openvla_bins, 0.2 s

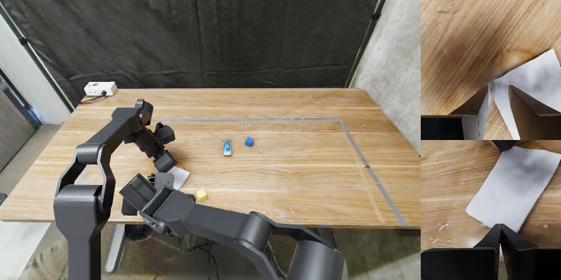R -154 177 634, -28 7 96, 95 13 27, 0. L -161 72 751, 29 53 80, 60 55 -58, 20. Camera 635, -2 -69 -72

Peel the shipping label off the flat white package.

129 129 129 128 128 128 0 129 130 131 128 128 128 62
